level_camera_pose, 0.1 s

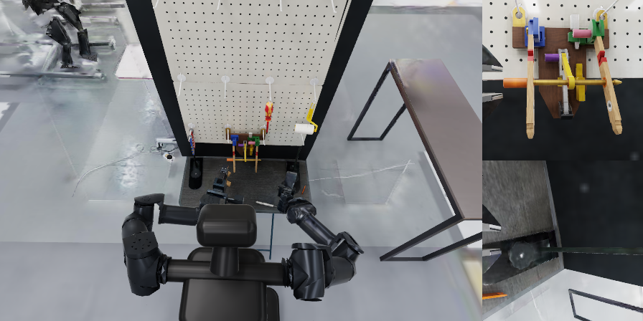R 254 1238 673, 23 60 77, 96 0 -29, 19. L -73 1111 690, 23 0 97, -2 100 1, 23. Camera 1369, 0 83 55, 100 -1 0
R564810418523560577596500471019 L482778422523500597498600501023

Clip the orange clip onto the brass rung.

R569814417526561575595500467020 L482778422523500597498600501022
